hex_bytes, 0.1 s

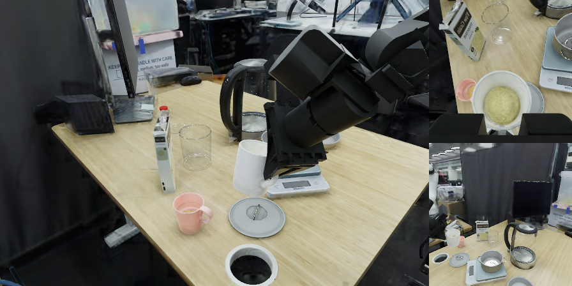R 83 280 379, -41 71 58, 91 25 35, 7. Camera 443, -2 50 87, 100 4 0

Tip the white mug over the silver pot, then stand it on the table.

7847B17DB80080C7A3FFF
